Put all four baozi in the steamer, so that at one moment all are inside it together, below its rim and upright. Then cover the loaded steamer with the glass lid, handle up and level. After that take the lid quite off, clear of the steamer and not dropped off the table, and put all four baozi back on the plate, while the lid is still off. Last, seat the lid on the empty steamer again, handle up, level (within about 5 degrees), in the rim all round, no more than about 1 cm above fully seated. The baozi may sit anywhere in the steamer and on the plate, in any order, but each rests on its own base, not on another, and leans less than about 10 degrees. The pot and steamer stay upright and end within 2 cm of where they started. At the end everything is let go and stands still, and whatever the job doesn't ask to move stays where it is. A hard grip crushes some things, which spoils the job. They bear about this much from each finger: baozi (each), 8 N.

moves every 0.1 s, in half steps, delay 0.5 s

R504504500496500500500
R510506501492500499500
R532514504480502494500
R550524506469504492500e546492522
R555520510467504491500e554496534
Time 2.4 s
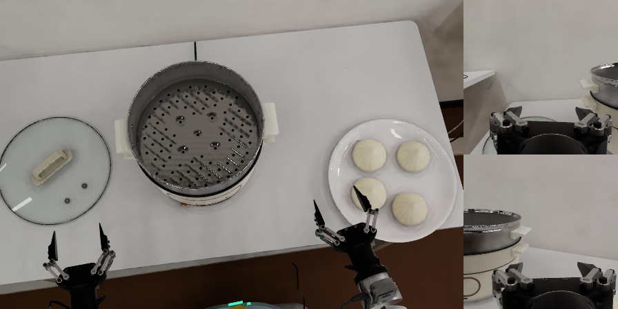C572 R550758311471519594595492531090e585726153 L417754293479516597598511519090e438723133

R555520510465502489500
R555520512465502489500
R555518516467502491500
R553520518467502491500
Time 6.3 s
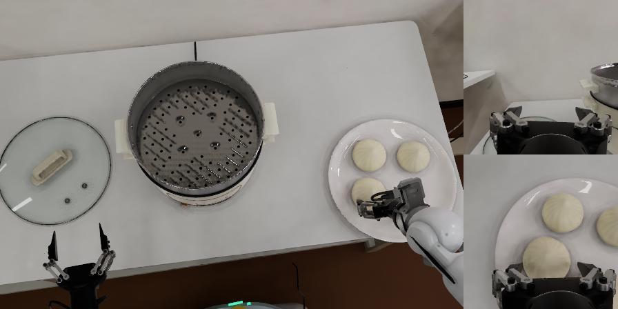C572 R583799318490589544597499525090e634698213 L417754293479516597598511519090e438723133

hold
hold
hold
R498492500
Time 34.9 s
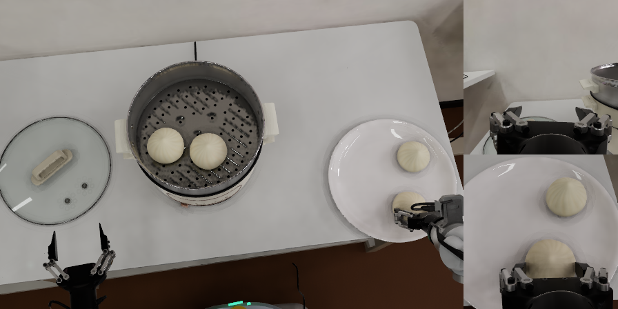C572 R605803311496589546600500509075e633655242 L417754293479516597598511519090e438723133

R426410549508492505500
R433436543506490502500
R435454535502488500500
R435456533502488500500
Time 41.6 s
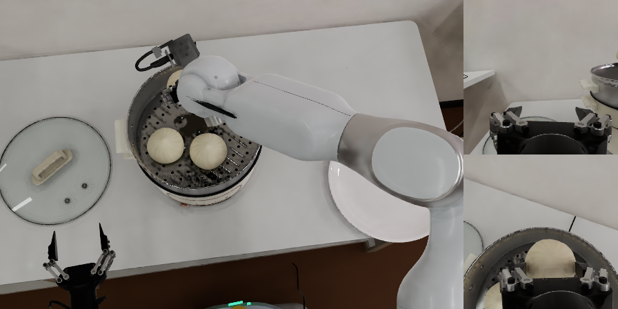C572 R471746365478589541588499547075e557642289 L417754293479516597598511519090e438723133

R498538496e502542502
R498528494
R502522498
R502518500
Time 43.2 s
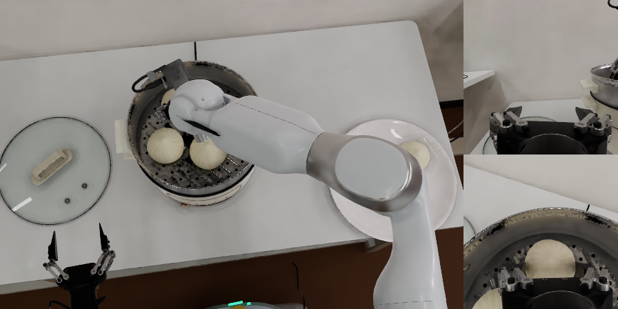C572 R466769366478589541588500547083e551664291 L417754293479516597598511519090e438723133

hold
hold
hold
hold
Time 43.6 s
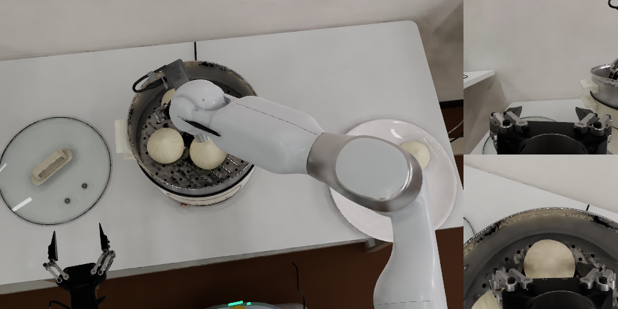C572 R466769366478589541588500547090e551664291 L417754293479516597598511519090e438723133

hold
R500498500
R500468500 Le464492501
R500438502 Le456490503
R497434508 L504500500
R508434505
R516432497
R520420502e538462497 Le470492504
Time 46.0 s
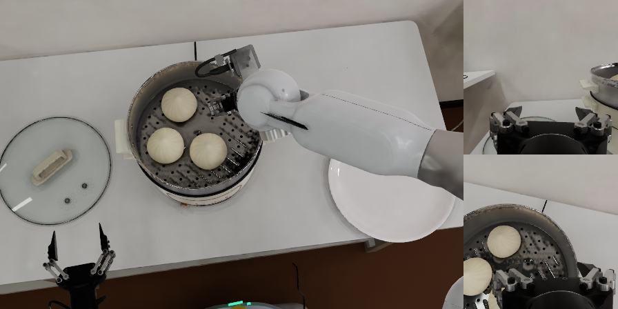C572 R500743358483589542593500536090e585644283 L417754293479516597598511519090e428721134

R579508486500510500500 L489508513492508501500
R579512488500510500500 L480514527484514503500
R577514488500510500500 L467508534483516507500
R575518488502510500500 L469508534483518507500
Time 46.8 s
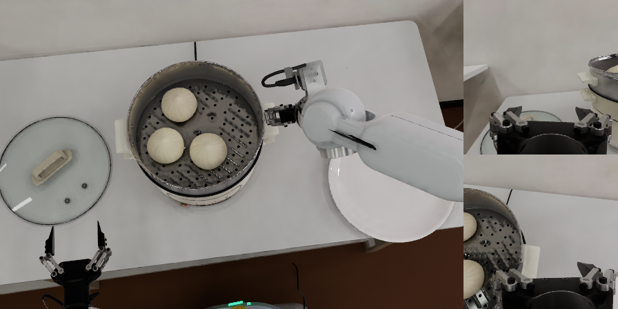C572 R529745353489589544597500524090e606644272 L415757296486523596599513511090e421720137

R569538483500510500500 L465512535482518505500
R569540483498510500500 L461516535481516507500
R567540483498510500500 L463516535481516507500
R567540483498510500500 L463516533481516507500
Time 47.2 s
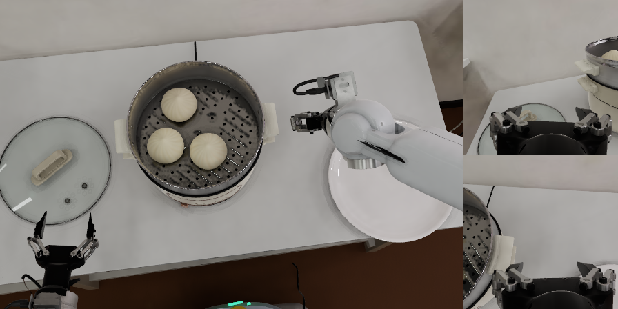C572 R543749350492589545598500518090e614646266 L410760302497536593599516496090e408717144

R567542483498510500500 L463516533482516505500
R569542483500510500500 L466520531480516504500
R569542485500510500500 L464520531479516506500
R571542483498510500500 L463518533481518507500e444452574
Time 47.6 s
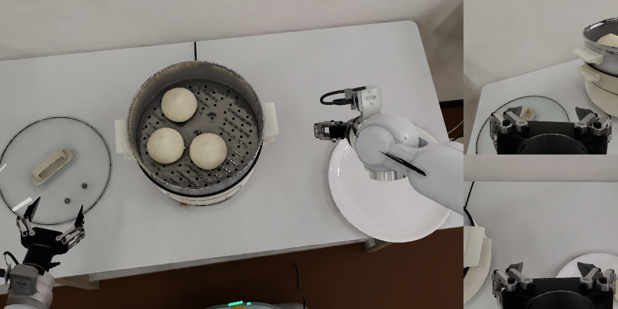C572 R556756348495589546599500512090e620649260 L405763309508549587597518481090e395713154

R571540485498510500500 L463520533482518505500e450452578
R573540486500510500500e523526468 L462522531480516504500
R571540485500510498500e523528468 L464522531480514504500
R571542483498510500500 L461520533479516506500
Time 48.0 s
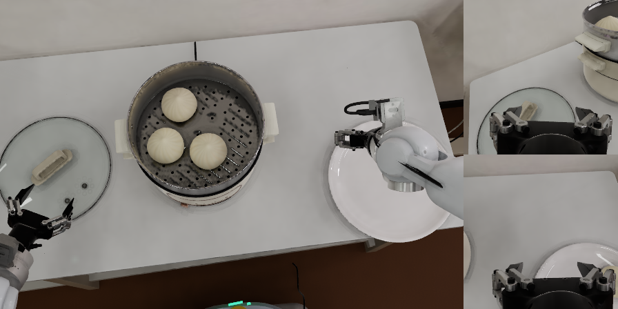C572 R568763345497589546600500506090e625652254 L399767315517561578593517466090e384708167

R569540485498510500500 L463520535481516507500
R573540486500510500500 L461518535482514505500
R571542483500508500500 L465520533480516502500
R569540483498506498500 L467518534482514503500
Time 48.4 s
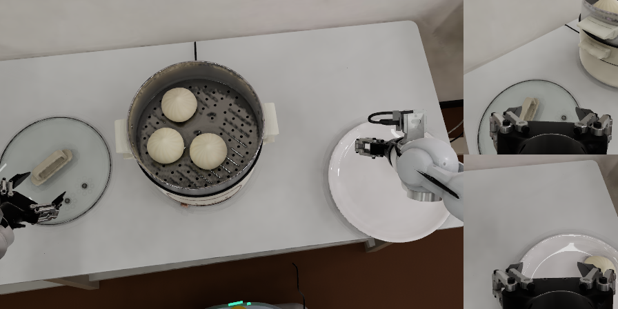C572 R581771343500589546600500500090e629655249 L394771321525571565587513452090e375700182

R547526490 L476510526490506503500
R537520493 L483510519492506501500
R533518494e507514485 L487512515490508501500
R539520491e507514485 L485510519492506501500
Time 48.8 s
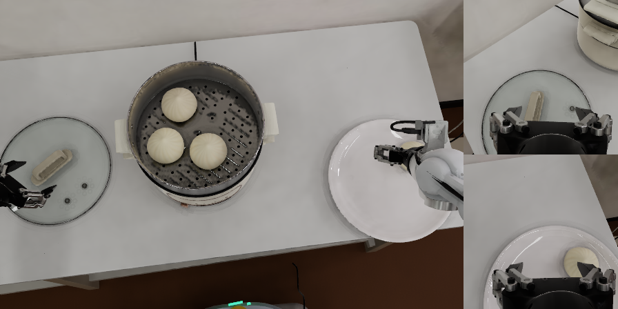C572 R593778340502589546600501494090e632658244 L388775326530581550579509439090e374701197

R531518492 L489508515494506502500
R525514494 L491508511494504502500
R520512496 L493506510496504500500
R518512495 L495504508496504500500
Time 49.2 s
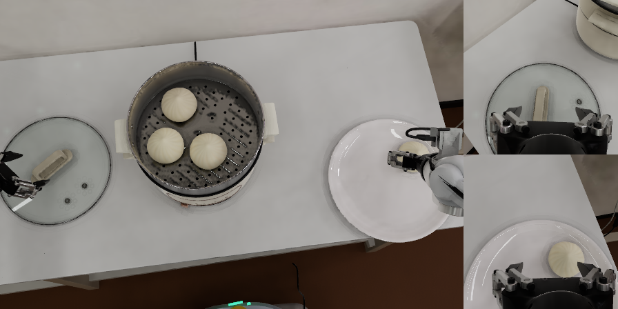C572 R602783338503589546600500492090e633660242 L384778331532586541574505433090e376702209

R518510495 L493504508
R518510495 L495504510496502500500
R518510495500502500500 L496506506494504500500e502490524
R514506497 L498502506e501490516
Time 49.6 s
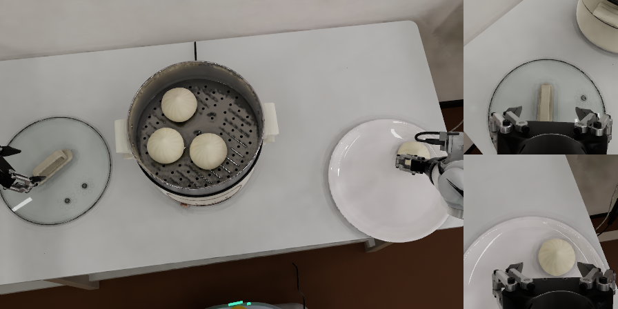C572 R607785337503589545600500492090e634661240 L382779333532588535571502429090e377702216

R508504499
R504502500
hold
hold
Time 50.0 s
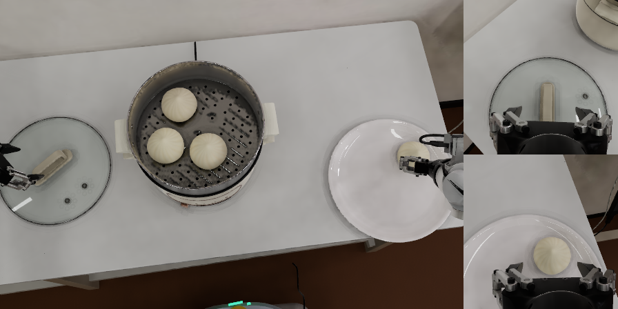C572 R609787337504589546600500492090e635662239 L381780334533589532569500428090e378702220

hold
hold
hold
hold
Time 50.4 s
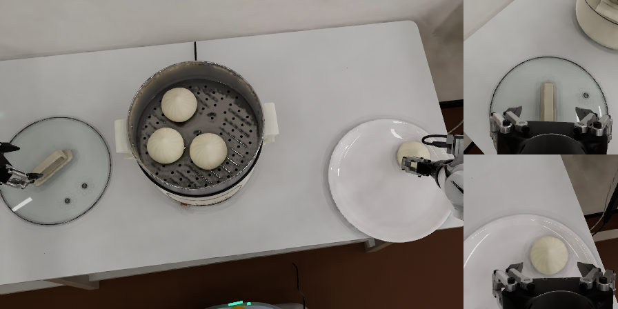C572 R610787337504589546600500491090e634662240 L380780335533589531569500427090e379701222

hold
R500510502
R500518506
R501540518 L508528505500500500462
R502558530 L515558511500500500462
R502570532 L523576512500502500471
R500560524 L517566509500500500490
R499546518 L513554511
R497524510500500500480 L506530506498498500460
R498508504500500500480e498512500 L502512502498500500460
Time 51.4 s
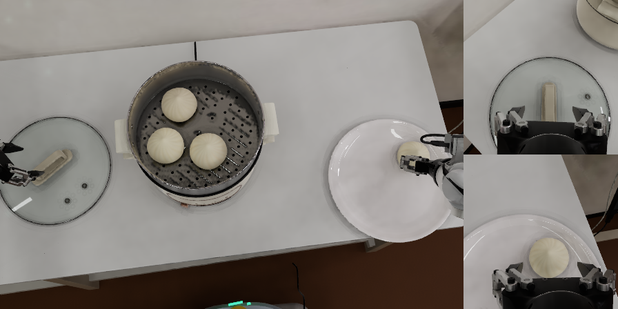C572 R611792339504589546600501491090e632664243 L381783336533589531568500427071e380702223

R498500502500500500485e502508494 L496498502500500502460
L498500500500500500477
L500500500500500500482
L500500500500500500482
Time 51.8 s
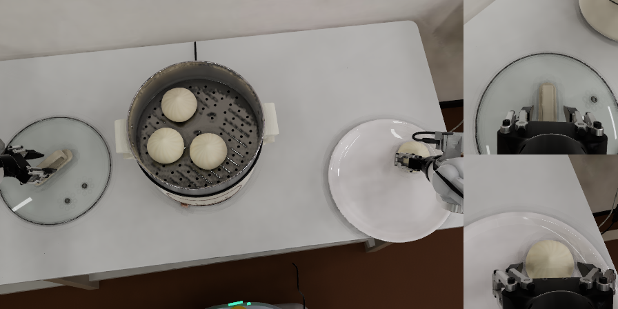C572 R611803344504589545600500491087e627668252 L385795338534589531568500427047e384707227

L500500500500500500482
R504482500 L500480500
R502466500 L500460500
R487422507 L502414502502496500490
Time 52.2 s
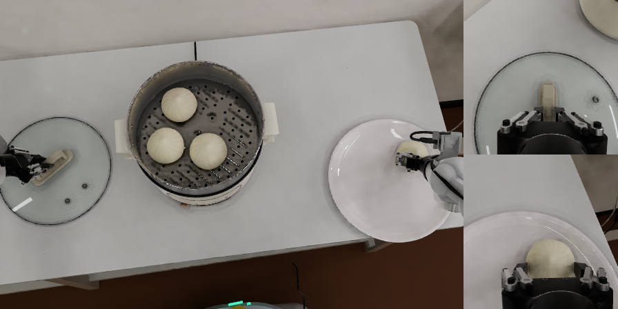C572 R611803344504589545600500491072e627670252 L385796339533589531568500427018e385707228

R475388510 L507378511504492500490
R444378522506494502500 L519358517506488500490
R422388524506490502500e514480473 L527360516506484500490
R416420520504488502500e505492490 L525380514506488498490
R426446518504490502500 L519398513506490500490
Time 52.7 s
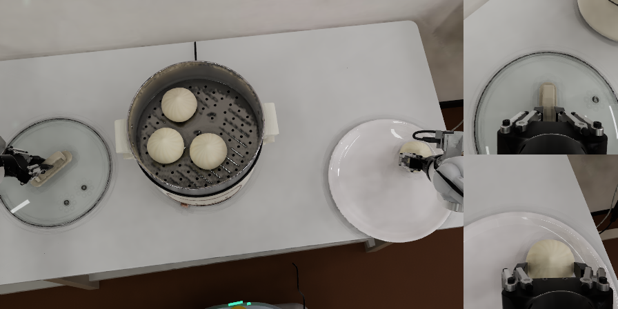C572 R612800343505590544600499491071e629668250 L385792337533590529569498428018e383706227

R433462511500492502500 L515412509504490500490
R445470512500492502500 L510434507504494502490
R443468514502492502500 L504436498500492504490e468350498
R439468511502492500500 L500432496500488504490
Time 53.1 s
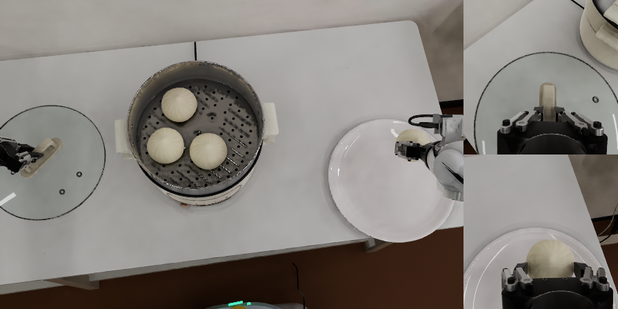C572 R602780345503589545600499495071e632662244 L388769338529590532576498436018e377698221

R427462512502490502500 L512416503502488502490e496352504
R443470512502492502500 L508430503502492502490e502388502
R443470512502492502500 L512432503502492504490e510396503
R435466511502490500500 L526430506502492504490
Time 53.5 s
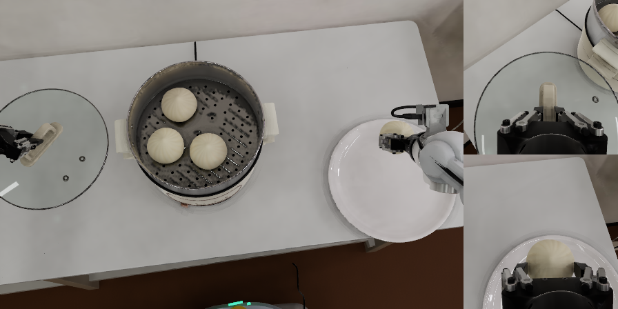C572 R591773346501589545600499500071e631661246 L392755339528589536580498441018e371680220

R421458514502488500500 L539424509504496502490
R421458514502490502500 L521452508
R421458514502490502500 L506480506e514458507
R423458512502488502500 L500494504e513464509
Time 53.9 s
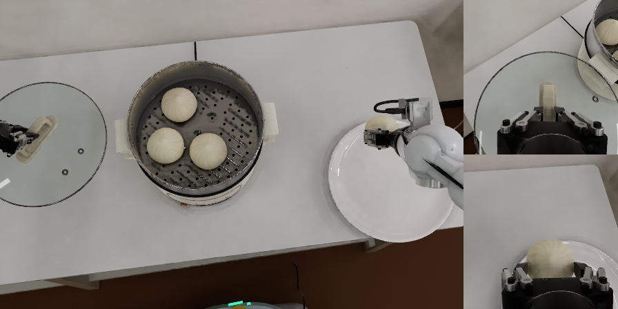C572 R581768348498589545600500504071e629660249 L394743339525589537585498447018e370657221

R421458512502488500500 L500488506
R423458512502490500500e469474536 L499488508
R419458512500488502500e467472538 L503488508e513472509
R423458512502488500500 L502490506e517462511
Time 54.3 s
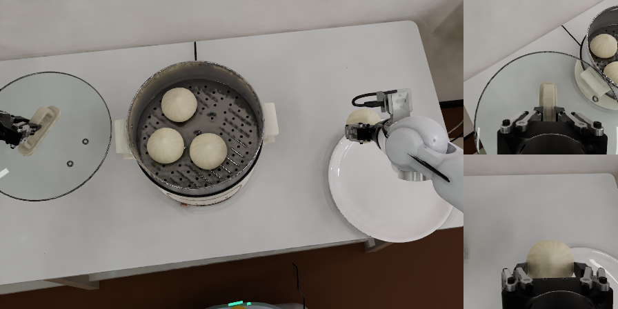C572 R569762349496589545600500510071e626658254 L399734339523589539586499450018e373643222

R427458514502490500500 L494494504
R429462513502490500500 L496498502
R451472510502492500500
R459476507 Le523458516
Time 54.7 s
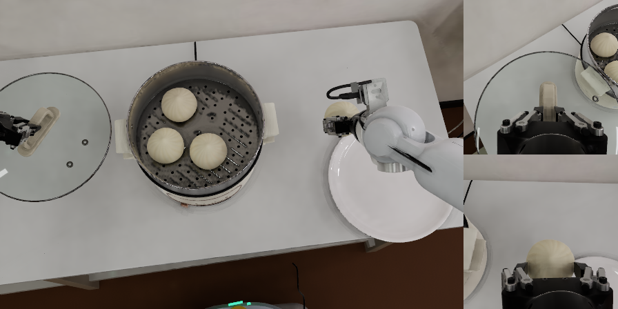C572 R555756351493589544599500516071e622655260 L399734339523589539586500450018e374639223

R463478507e475470518 Le529450520
R461476509e473466518 L494498500
R469478508502496500500
R475482506
